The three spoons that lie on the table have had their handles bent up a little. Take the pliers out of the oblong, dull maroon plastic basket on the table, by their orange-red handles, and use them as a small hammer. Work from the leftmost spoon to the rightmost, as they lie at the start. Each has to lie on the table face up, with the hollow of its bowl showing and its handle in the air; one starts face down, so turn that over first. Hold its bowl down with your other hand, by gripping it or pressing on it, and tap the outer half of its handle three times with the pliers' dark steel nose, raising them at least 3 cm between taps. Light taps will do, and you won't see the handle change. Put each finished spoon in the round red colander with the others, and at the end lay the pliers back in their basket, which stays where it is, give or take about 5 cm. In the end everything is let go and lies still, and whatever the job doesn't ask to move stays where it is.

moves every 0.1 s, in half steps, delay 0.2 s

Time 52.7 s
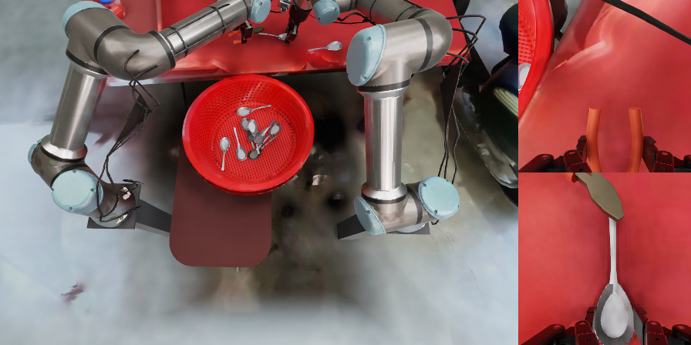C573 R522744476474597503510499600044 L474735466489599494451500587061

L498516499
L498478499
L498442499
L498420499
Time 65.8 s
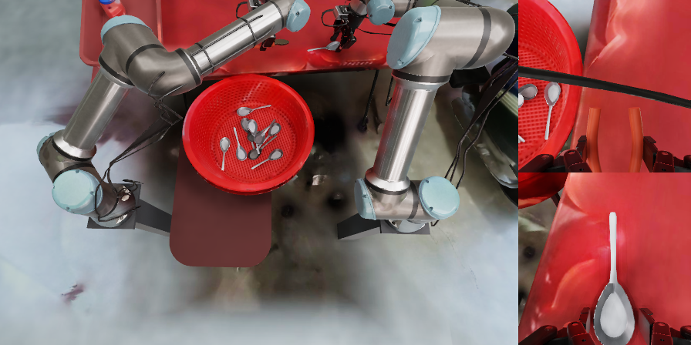C573 R571745464475597494473499596055 L495724450473596495482500598061

R498492499500500500460
R496486498500500500460
R487484496
R478482494
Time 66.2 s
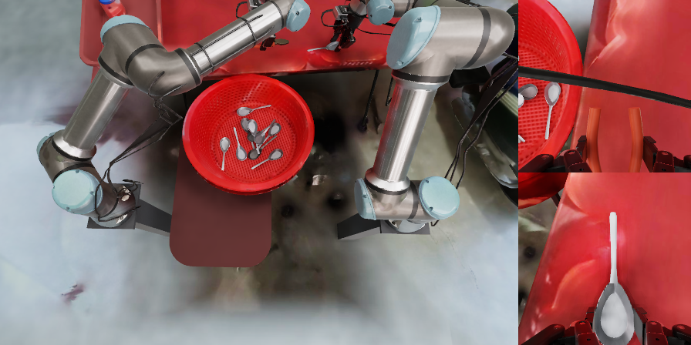C573 R570745464475597493473500596044 L495724450473596495482500598061

R459482493502504501490
R443486490502506501490
R423490485502508501490
R409492481502510501490
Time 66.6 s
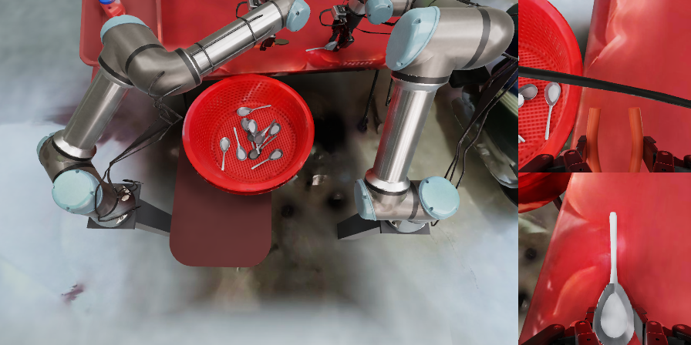C573 R569744463475597493473500596044 L495724450473596495482500598061

R403494480500512500490
R399494480500512500490
R409494481500510500490 L502504501
R417496482502508501490 L502506501
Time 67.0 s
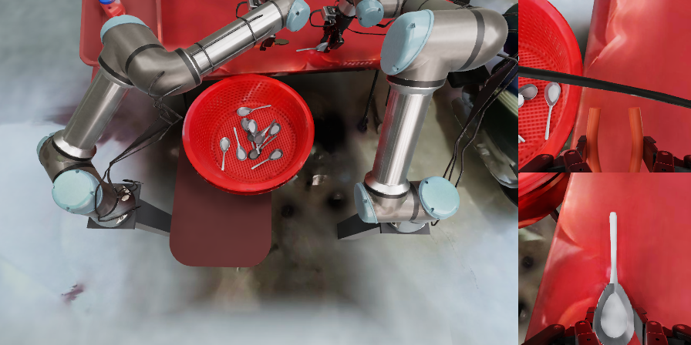C573 R558743461475597494477500597044 L495724450473596495482500598061

R437498487502506501490 L502514501
R453502491 L500522500
R470508492 L500530500
R482514496 L498534499
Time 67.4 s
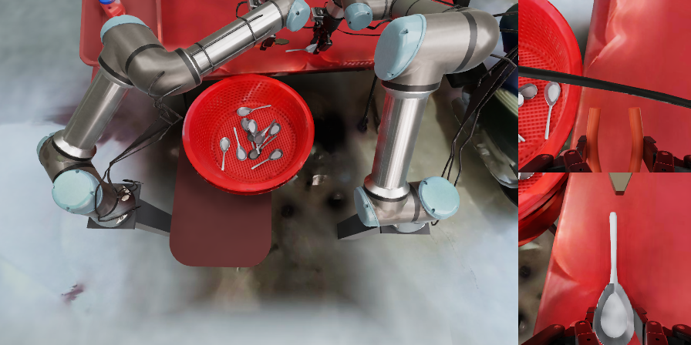C573 R548743459475597495481500598044 L495724450473596495482500598061

R490514497 L498530499
R496512498 L498524499
R498508499 L498518499
R498504499 L498512499
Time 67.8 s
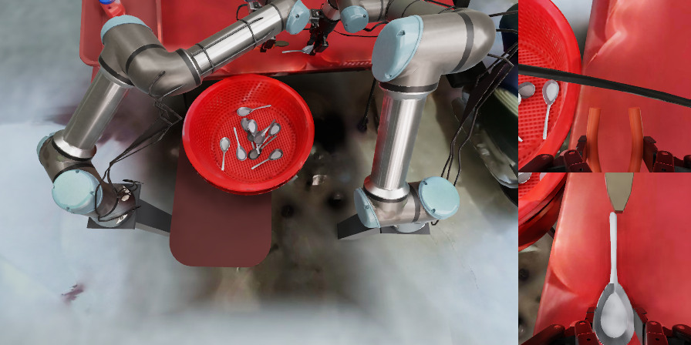C573 R545744459475597496482499598044 L495727450473596495482500598061

L500510500
L500508500
L500504500
hold
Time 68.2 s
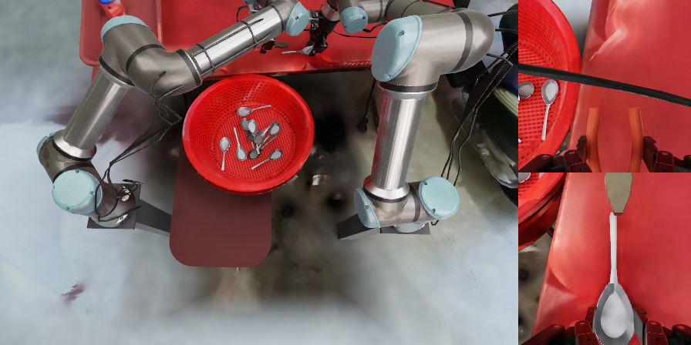C573 R545745459475597496482499598044 L495728450473596495482500598061

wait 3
R503502499 L501522498
R503504499 L500546496
R503504499 L500566496
R503504499 L500578496
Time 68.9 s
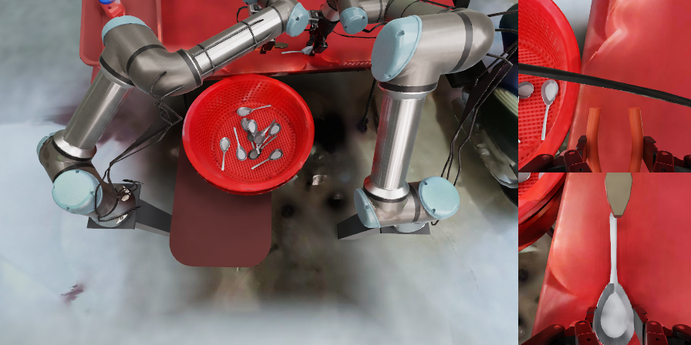C573 R545745459474597496482499598044 L495729450473596495482500598061

R503504499 L502562496
R501504498 L501544498
R503504499 L501526498
R503504499 L501514498
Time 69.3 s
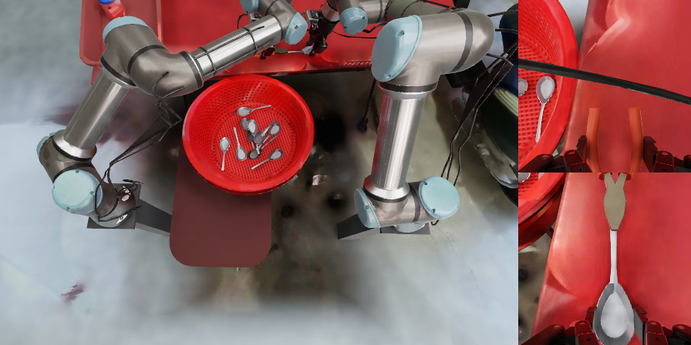C573 R545745459474597496482499598044 L495737450473596495482500598061

R503504499 L501476498
R503504499 L501438498
R503504499 L499416497
R503504499 L501400498
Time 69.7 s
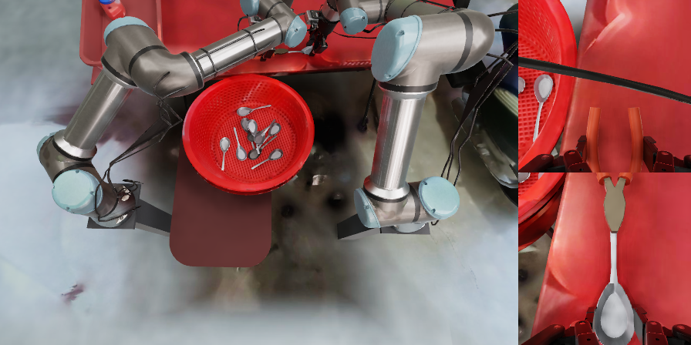C573 R545745459474597496482499598044 L495739450473596495482500598061

R503504499 L503414499
R503504499 L503438499
R503504499 L502494501
R503504499 L500540500
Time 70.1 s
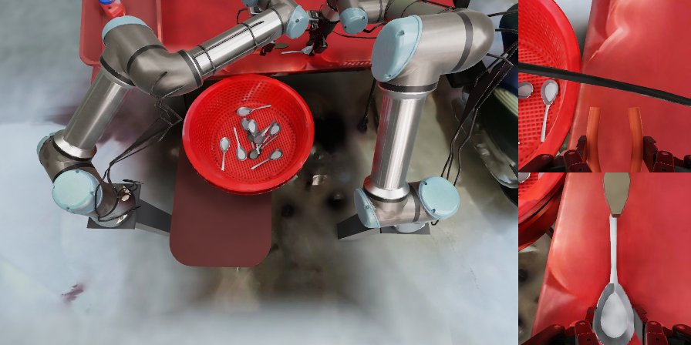C573 R545745459474597496482499598044 L495730450472596495482500598061

R503504499 L500572500
R503504499 L500594500
R503504499 L500578500
R503504499 L500556500
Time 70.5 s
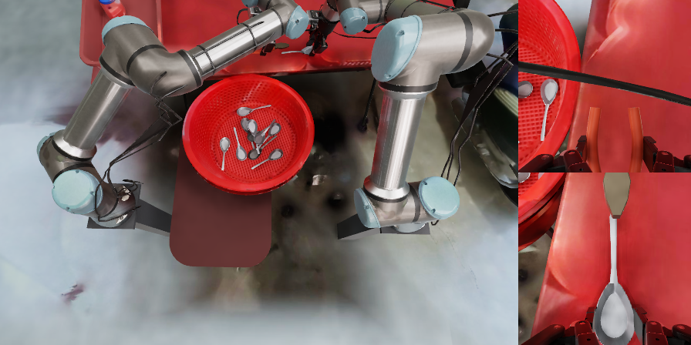C573 R545745459474597496482499598044 L495732450473596495482500598061

R503504499 L500532500
R503504499 L500516500
R503504499 L498474499
R503504499 L498436499
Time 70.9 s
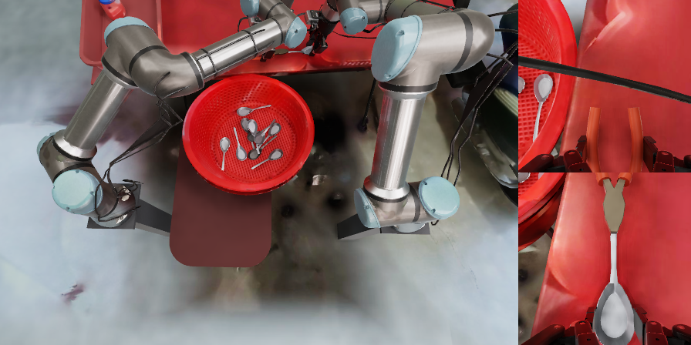C573 R545745459474597496482499598044 L495740450473596495482500598061

R503504499 L499412497
R503504499 L502394501
R503504499 L502412501
R503504499 L502436501
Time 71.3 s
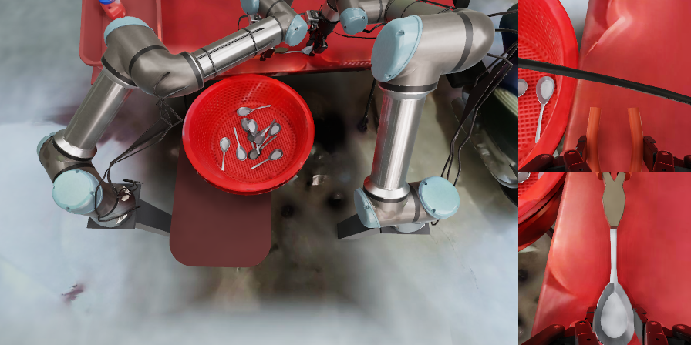C573 R545745459474597496482499598044 L495736450472596495482500598061

R503504499 L502492501
R503504499 L502540501
R503504499 L502572501
R503504499 L500594500
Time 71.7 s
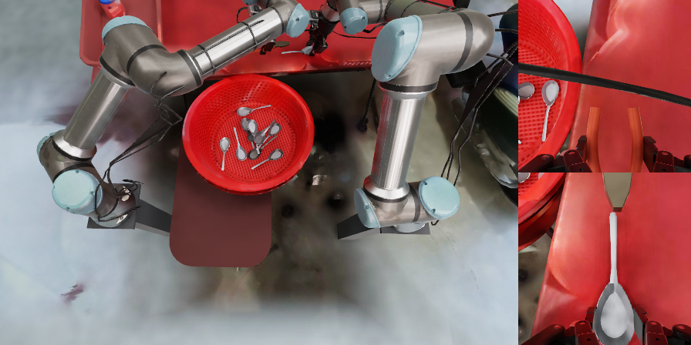C573 R545745459474597496482499598044 L495730450472596495482500598061

R503504499 L498578499
R503504499 L498554499
R503504499 L500530500
R503504499 L500514500
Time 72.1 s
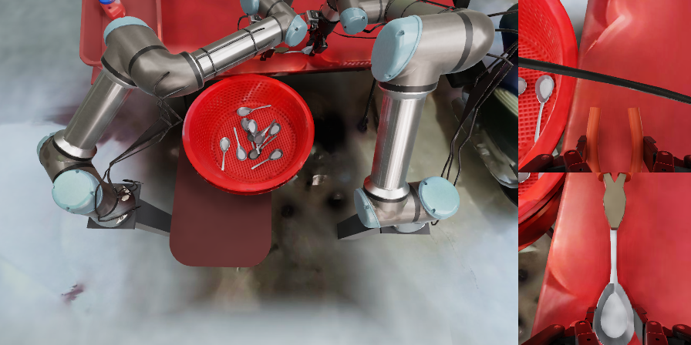C573 R545745459474597496482499598044 L495739450473596495482500598061

R503504499 L500484500
R503504499 L500458500
R503504499 L500438500
R503504499 L500422500
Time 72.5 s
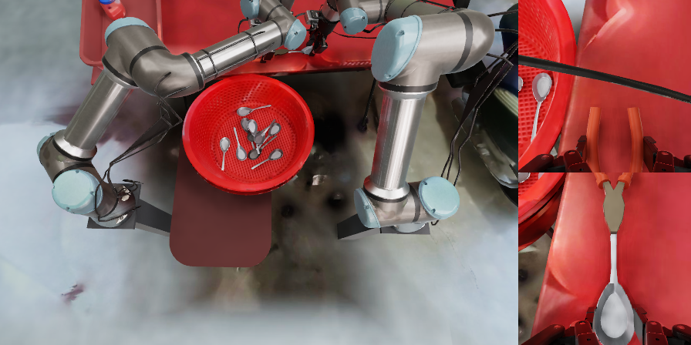C573 R545745459474597496482499598044 L495742450473596495482500598061

R503504499 L502424501
R503504499 L502432501
R503504499 L502456501
R503504499 L502474501
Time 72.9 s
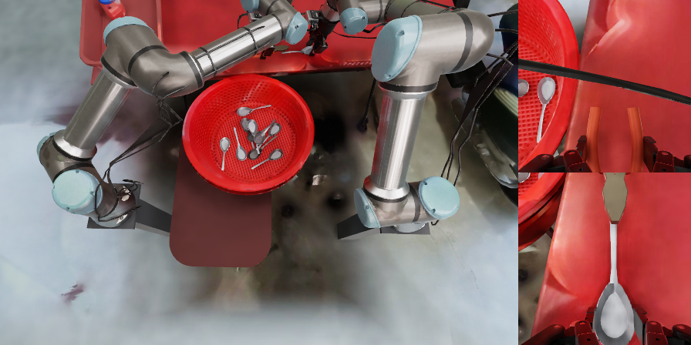C573 R545745459474597496482499598044 L495735450472596495482500598061

R503504499 L502484501
R503504499 L502488501
R503504499 L500488500
R503504499 L500488500
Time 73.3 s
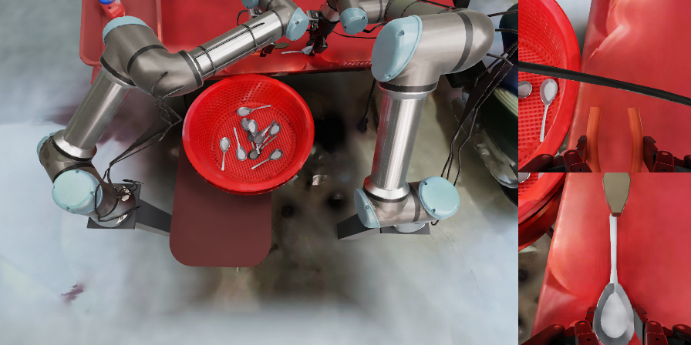C573 R545745459474597496482499598044 L495732450472596495482500598061

R503504499 L500490500
R503504499 L500492500
R503504499 L500494500
R503504499 L502494501
R503504499 L502492501
R503504499 L502492501
R503504499 L500492500
R503504499 L500494500
R503504499 L500494500
